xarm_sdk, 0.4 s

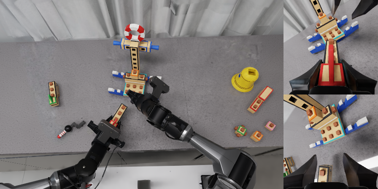R 318 12 146, 57 27 -77, -38 -75 -54, 50. L 242 113 109, 84 -31 -45, -49 -80 -36, 31. Camera -6 -8 888, 42 1 -91, -2 -100 -2
right.set_servo_cartesian([317.6, 12.4, 145.6, -144.9, -18.8, -40.0])
right.set_gripper_position(423)
left.set_servo_cartesian([242.2, 112.8, 108.6, -141.7, -54.9, -64.2])
left.set_gripper_position(267)

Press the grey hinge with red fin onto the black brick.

right.set_servo_cartesian([309.5, 28.4, 126.0, -142.8, -11.6, -40.4])
right.set_gripper_position(421)
left.set_servo_cartesian([271.6, 92.3, 106.0, -125.7, -46.2, -74.7])
left.set_gripper_position(0)
